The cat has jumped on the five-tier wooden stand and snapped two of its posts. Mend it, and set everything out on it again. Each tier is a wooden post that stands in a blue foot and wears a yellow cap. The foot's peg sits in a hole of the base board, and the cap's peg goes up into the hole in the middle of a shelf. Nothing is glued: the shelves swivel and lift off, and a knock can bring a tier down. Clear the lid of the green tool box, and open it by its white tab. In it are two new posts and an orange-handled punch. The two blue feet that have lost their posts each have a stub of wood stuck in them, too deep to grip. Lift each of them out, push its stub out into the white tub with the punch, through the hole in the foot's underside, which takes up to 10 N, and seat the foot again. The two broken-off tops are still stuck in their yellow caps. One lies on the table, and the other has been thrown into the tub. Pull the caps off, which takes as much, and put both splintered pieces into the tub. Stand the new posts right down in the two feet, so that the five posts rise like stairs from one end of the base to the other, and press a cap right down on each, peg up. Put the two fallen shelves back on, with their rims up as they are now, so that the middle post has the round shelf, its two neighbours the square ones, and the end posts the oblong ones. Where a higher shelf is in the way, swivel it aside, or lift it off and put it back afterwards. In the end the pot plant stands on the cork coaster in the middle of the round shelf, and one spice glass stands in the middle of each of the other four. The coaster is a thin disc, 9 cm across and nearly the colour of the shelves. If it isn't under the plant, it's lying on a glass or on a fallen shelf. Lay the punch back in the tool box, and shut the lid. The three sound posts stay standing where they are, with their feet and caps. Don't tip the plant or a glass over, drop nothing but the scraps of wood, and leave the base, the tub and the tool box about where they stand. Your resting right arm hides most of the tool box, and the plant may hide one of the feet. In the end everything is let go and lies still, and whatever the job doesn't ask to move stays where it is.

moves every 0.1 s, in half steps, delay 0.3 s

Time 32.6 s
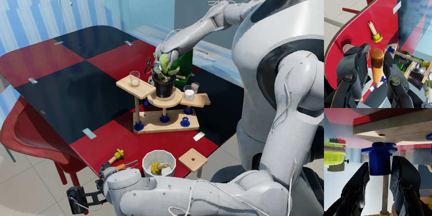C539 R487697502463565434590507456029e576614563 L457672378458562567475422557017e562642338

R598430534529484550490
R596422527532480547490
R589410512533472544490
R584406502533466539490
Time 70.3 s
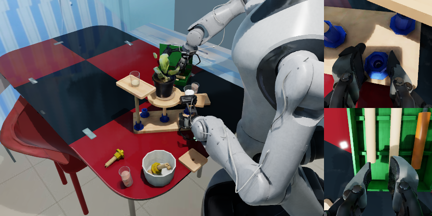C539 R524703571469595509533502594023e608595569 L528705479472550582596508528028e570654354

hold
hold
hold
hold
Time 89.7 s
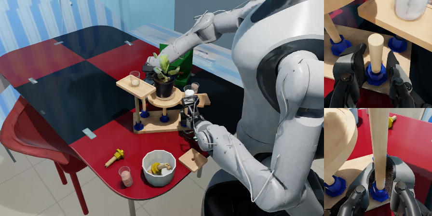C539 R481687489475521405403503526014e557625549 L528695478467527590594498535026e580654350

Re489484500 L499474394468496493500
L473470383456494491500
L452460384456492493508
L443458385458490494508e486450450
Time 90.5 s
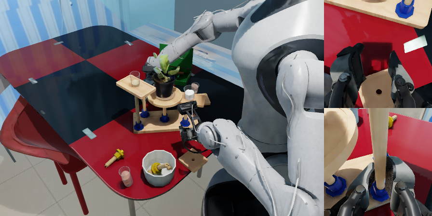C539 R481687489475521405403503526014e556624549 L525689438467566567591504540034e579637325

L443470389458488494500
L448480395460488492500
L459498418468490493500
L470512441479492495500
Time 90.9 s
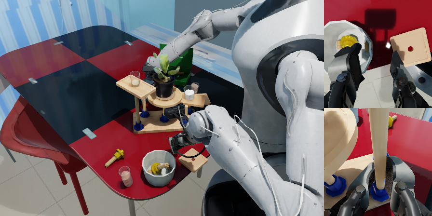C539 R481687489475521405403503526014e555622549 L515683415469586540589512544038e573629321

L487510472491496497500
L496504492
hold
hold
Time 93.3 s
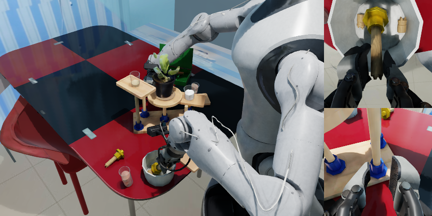C539 R482690501475521406404502526027e552624546 L504696402472594519587517547016e564629323

hold
hold
hold
hold
R489468502503508499500 L505474498
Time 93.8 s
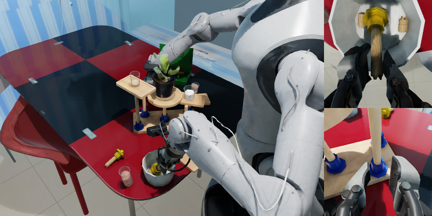C539 R482691501475521406403502526027e552623546 L504696401472594519587517547016e564628323

R476438507505518498500 L509450493
R462392512508528494500 L508422490503498503490
R456370512510532491500 L507412487506496506490
R454352499510528484505 L497428501528490516490
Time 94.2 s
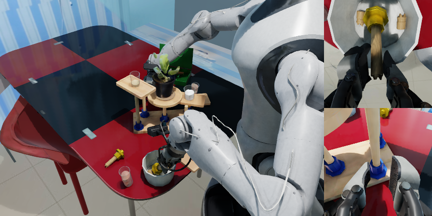C539 R481688500472524407405503530027e555620550 L505693401473594519587516547016e564627322

R453352488510522478505 L491448514547482523490
R459356466510518472515 L495464521552478522490
R462358451509516467513 L491464533553480525490
R481368428509512463520 L490462541553480525490
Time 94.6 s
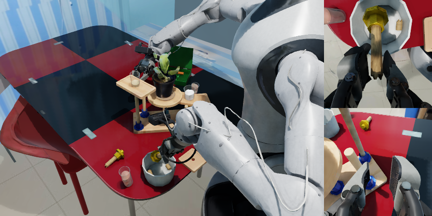C539 R472666501457535417414511549030e565604562 L505678401464588531583515554016e569618315

R492376413509512463514e473462486 L491462539553480523490
R514394395508512460513e466470482 L494460542553480523490
R526404384505514461506 L493462538553478523490
R544430375506514464500 L495460539555478524490
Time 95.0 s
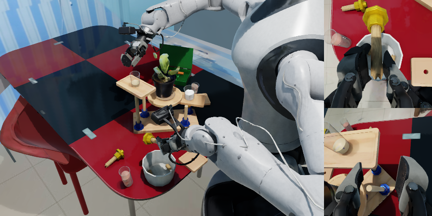C539 R465642491458553426427529562050e565592563 L501669408442562554571505570016e579611310

R553444372506516466500 L498462537556478522490
R561470369504518463500 L498460537556476522490
R561484367504518463500e434492445 L496458537556476522490
R556508369504518465500e427512436 L496458535554478521490
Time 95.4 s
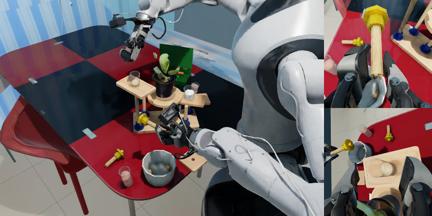C539 R471627470466567434448546573059e557586558 L499659416425525561560487579016e585619313

R552526370500518464500 L495460532552478520490
R534538397500514470500 L497470527541482516490
R516534425500510477500 L499478521530488511490
R502520465500506487500 L499488510515494505490
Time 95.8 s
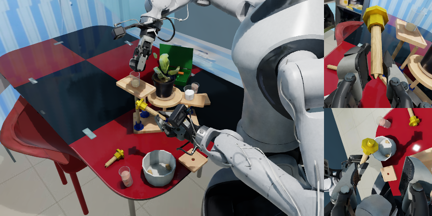C539 R481625445475577441475554580059e545583548 L497650422414489551551466579016e592636324

R500506487 L499496504
hold
R496498501
R496498501 L499496502
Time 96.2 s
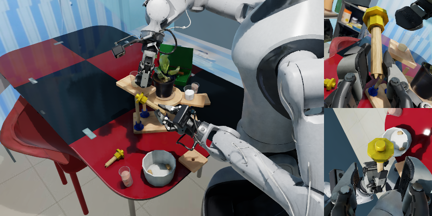C539 R485631433482580443487556582059e537586538 L497646426412475541548455576016e595645334

R496498501 L499496502
hold
hold
hold
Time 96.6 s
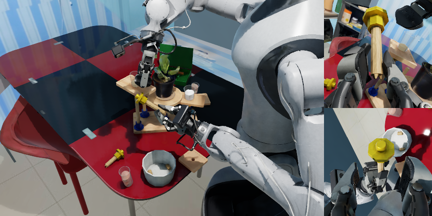C539 R485631433482580443487556582059e537586538 L497646426412475541548455576016e595645334

hold
R493518489502502501500
R487534476
R489540471
R492536476
R496526482e491496484
R496522486e494490487
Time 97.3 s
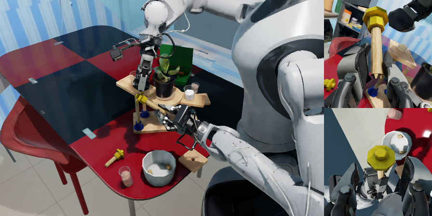C539 R483634430481580443488556582059e535587536 L497646426412475541548455576016e595646334

R498512495
R498504499
R500500500502500501460
R500500500502500501460
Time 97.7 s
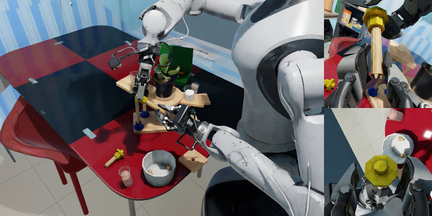C539 R482639427481580443488556582059e533588533 L497646426412475541548455576016e595646334

R500502500502500501460
R500502500500500500460
R493496502500500500460
R486492504500500500460
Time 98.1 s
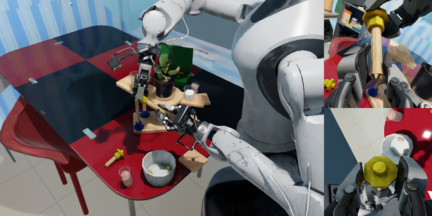C539 R482639427481580444488555583045e533587532 L497646426412475541548455576016e595646334

R480490503
R476488507e500478494
R470484508e500474494
R462478512 L504502501
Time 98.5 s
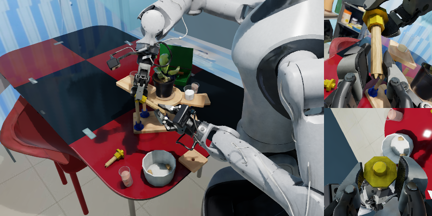C539 R481639426482580443488555582045e533587532 L497646426412475541548455576016e595646334

R452474515500504506490 L504504501
R442470520500506506490 L506508502
R444474521501508509490 L506512502
R473486510501506504490 L506510502
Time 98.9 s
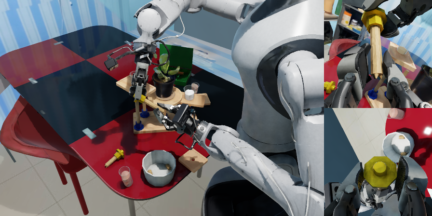C539 R481638426486581443487556582045e532583530 L496645425412474540548455576016e595646335

hold
hold
R503498497
R503498497
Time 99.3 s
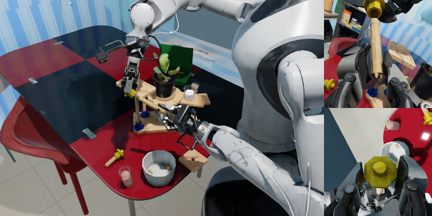C539 R472634429481580444489555583045e533582529 L497646426412475541548455575016e595645334

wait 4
R497492516500494506490 L498514495489502488490
R493486532500490513490 L498530489480506478490
R488478559501488522490 L501540479469510468490
R487474574503486527490 L502552475461510459490
R487472586503482529490 L503550473458512456490
R487472593501480532490 L501550473458512456490
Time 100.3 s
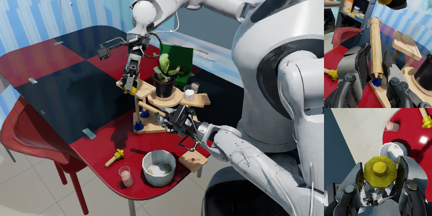C539 R472632432479579442480554582045e535581533 L497651425411490545545458579016e594641330

R486480601500482532490e555522572 L502546469458512456490
R488486602500482532490e557532569 L505544468458512456490
R488496600496484528490 L508538465458512458490
R488502600496484528490 L511536463458510458490
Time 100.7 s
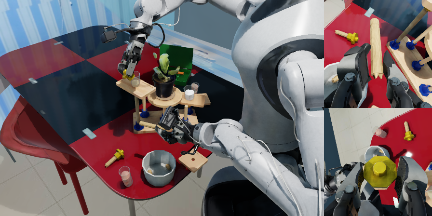C539 R470626447471574439457546577045e543580544 L499665419420536549539469587016e588631320

R488510602496484528490 L513540464458510458490e435502515
R490518600495484526490 L510544465457508459490e429514528
R494530602495486526490 L497562478460506463490
R496536602495488526490e555544532 L488578492463506468490
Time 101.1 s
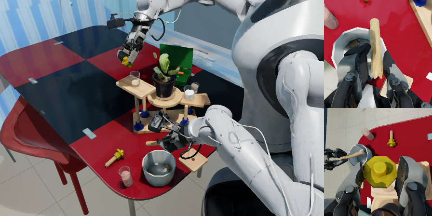C539 R468624465465565433436536568045e554585556 L503676411443574537538484591016e575626318

R509548594495488526490e556546528 L487572500477504481490
R516554586495488528490 L491558507492504493490
R531570570495486526490 L497534503
R537576557494486523490 L501512503
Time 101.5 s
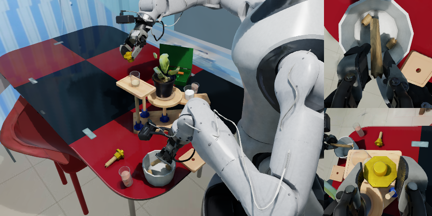C539 R468629482462554425421523557045e564592563 L503690406466593515539499592016e562630325

R546586539496486518490 L499500502500500500521
R549590530497486514490 L499500502500500500521
R545584518497486509490 L501500504500500500517
R536578513496486505490
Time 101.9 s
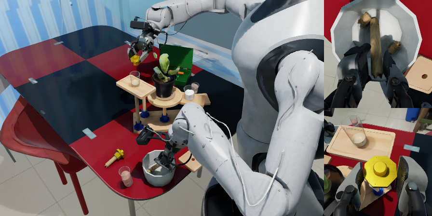C539 R474640494461543418412507546045e573598566 L503696406468594513541501591017e560632328

R523562508497490503490 L504474499497504503500
R516550503499492502490 L508448494496508505500
R508532503 L493454502486528514500
R503522503 L476476507478544522500
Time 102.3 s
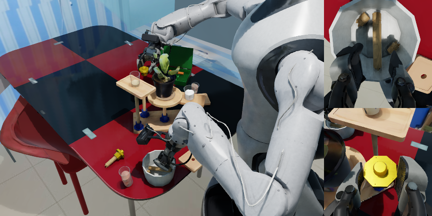C539 R482654496466537413407501537045e575603566 L503695406468594513541501591034e560632328

R501516503 L460486518477552524500
R501516504 L443486524477554524500e453474513
R499510504 L425488527479556524500e453472513
R499508504 L419490527481558525500
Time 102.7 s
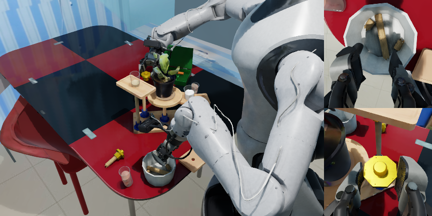C539 R483660496469536412406500534045e574605565 L500688407461591511560516579034e556628328

R501506503 L417494524484556522493
R501504504 L418500522485556518493
R501504504 L414506521486558514491
R501504503 L413510518488560511495
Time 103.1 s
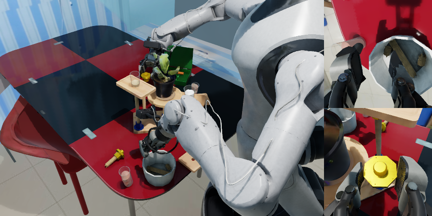C539 R483661496469536412406500534045e573605565 L486686413451586517582538544034e548624330

R501504503 L413516514489560507500
L413520512488558504500
Re494488500 L418526510485558499500
Re494486500 L423530507484558492500
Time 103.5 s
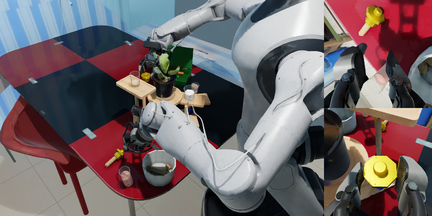C539 R483661496469536412406501534045e573605565 L470688418455583532588547501025e540620334

R497498501 L438534495479552486500
R496494499 L450536487476546483500
L472532484478534484500
L486528478479524486500e466470590
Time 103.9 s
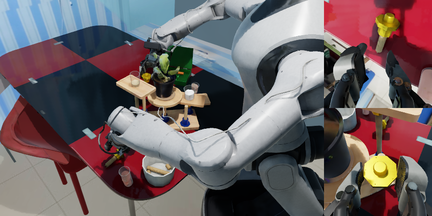C539 R483662497469537413406500534045e573604565 L455695421477589539579540454025e528614349

L495514485487512493500
L493504491494504500500
L496500499
hold
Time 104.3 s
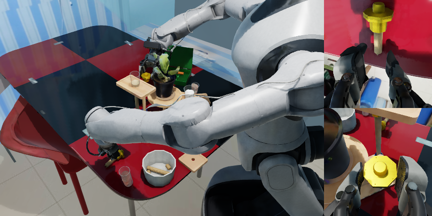C539 R483661497469537413406501534045e573604565 L452701419493595531572526436025e521608365

hold
hold
R496502488 L499514504
R492502476 L497530508
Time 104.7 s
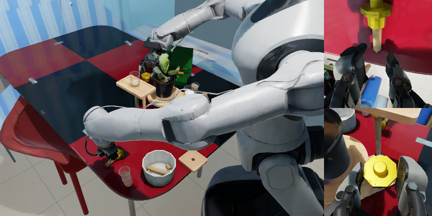C539 R483661497469537413406501534045e572603565 L452701418493595531572526436025e520608367

R492504468 L499538508501500498500
R493504466 L499536508
R492502468501500498490 L498530506
R494502468 L500526506
R498504480 L500524506
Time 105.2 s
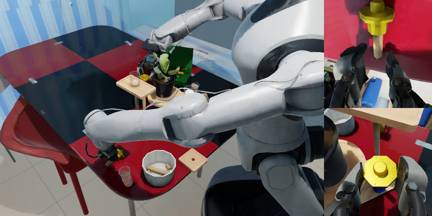C539 R481662493468537413406500535045e570604564 L451706420493595532572527436025e521611372

R501508490 L500524506
R501512498 L501520504
R502512501 L502514501
R501512503 L500506500
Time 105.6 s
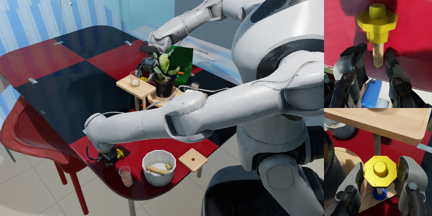C539 R480662488468537413406501535045e568604563 L450711421493595532572527436025e522615379

R501512503e492492497
R501516503e491492497 L500502500500500500475
R499516502 L501502498500500500475
R497508501 L503504499501498498485
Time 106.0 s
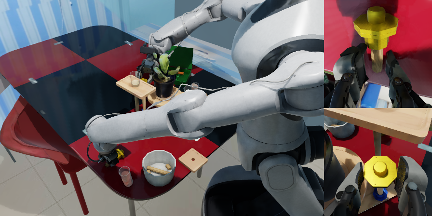C539 R480664488468537413406501535045e567605563 L450713422493595532572526436025e523617384

R500504500 L503504499501498498486
R502504501 L503504499500500500486
R502504501 L503504499498500499486
R501504503 L503502499
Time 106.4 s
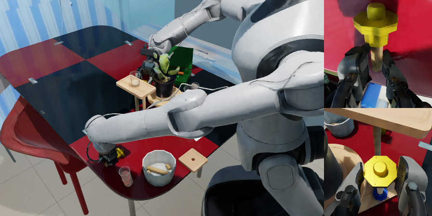C539 R480665488468537413406501535045e566604563 L450712422493594532573527437014e523617385

R501504503 L503504499e499498497
L503504499
L503502497e498496493
L503502499e498496493
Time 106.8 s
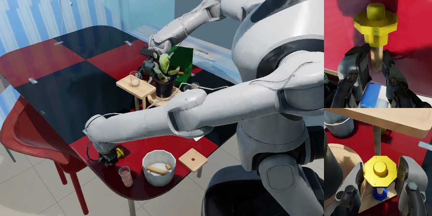C539 R480666488468537413406501535045e566604563 L450712422493595532573527437014e523617385

L503502499
L503504499
hold
hold
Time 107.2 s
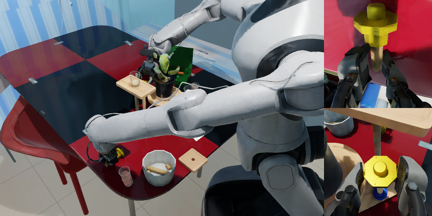C539 R480666488468537413406501535045e566604563 L450712422493595532573526437014e523617385

hold
R500508500 L504488499
R500518500 L509472499
R501524498 L510454501
R501524498 L504440508506500502490
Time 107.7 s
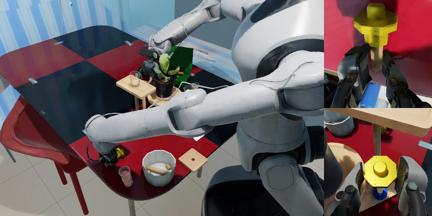C539 R480666488468537413406501535045e566604563 L450712422493595531573526436014e523616384

R500514500 L506426508518498508490
R500508500 L510418508530494512490
R500502500503500499514 L520412509537490515490
R500502500503500499510 L529410514540486518490e540472379
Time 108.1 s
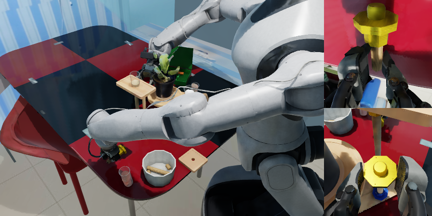C539 R480669488468537413406501534045e565606562 L453705422493594532573527437014e521610369

R502502501502500501509 L538414513540484518490e552480387
L540418506536482517490
R508492520e504486506 L542418508538480518490
R515484541e517482512 L542418508538480518490
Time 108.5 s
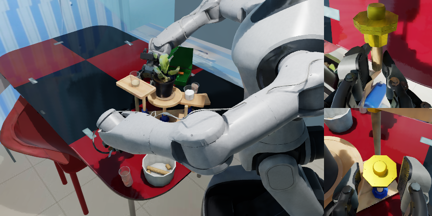C539 R480670488468538413406501535054e565605562 L458687423476580555572553455014e529605343

R508464562511508500500 L544418509536478517490
R498448565518514498500 L544418509535476516490
R464412530520512497500 L548420515535476514490
R434386494520510497500 L548422515533474514490
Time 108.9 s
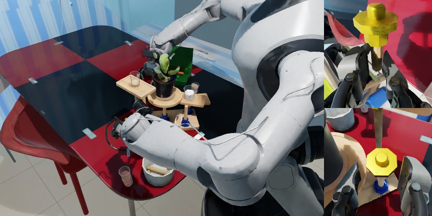C539 R482669493468539414406501535054e567603563 L464672425459561567568570479014e539604328

R427366455518500498500 L543430515530478512490
R435372439518494496500 L539438516526480511490e531516485
R457384417518492496500 L530454512519484507490e522518491
R477392401520492498500e445460468 L526466511516490503490
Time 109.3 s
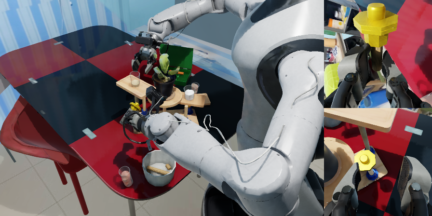C539 R475653498464553423410501543054e570595565 L471656427439538570560580508014e549605320

R522422383520492503505e467474478 L511480504510494501490
R549444371519494507505 L504494501
R577478370518496508500
R581490372515500512500
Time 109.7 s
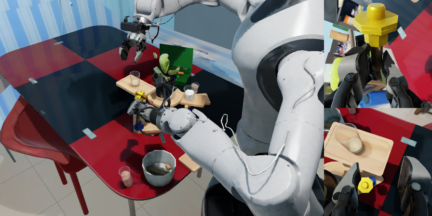C539 R468633482468565431409499541055e560587560 L477647429431526568554581524014e553607318

R581512378515502512500e467502478
R573524382515502512500e449508463
R549532403513502511500
R526538424513502511500
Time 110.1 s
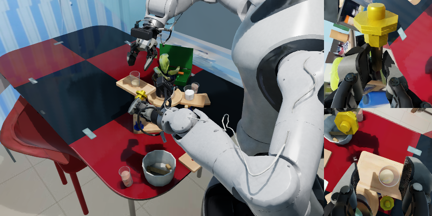C539 R480629458462571440410488543059e555583556 L477647429431525568554581525014e554608318

R509524463506500506500
R510512482
hold
hold
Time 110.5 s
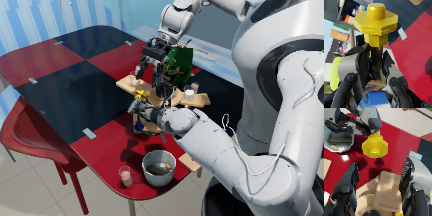C539 R487635441455572448413477543059e546583549 L477647429431525567554580525014e553608318

hold
R488514492
R478530479500502500500
R479536476
R485532478
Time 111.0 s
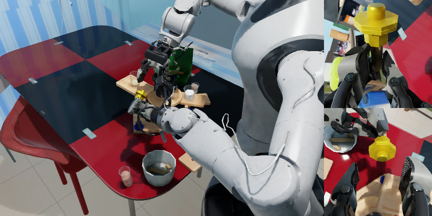C539 R487636441455572447413477543059e545584548 L477647429431525567554580525014e553608318

R487522483
R490518486
R494510492
R499504497
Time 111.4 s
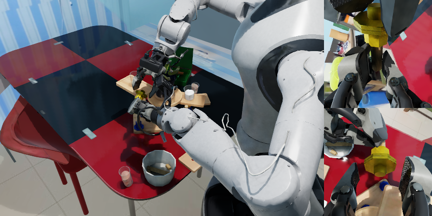C539 R483641437454572448413477544059e541586544 L477647429431525567554580525014e553608318

R500500500499502502460
R498500499499502502460
R503502499500500500460
R502502501500500500460
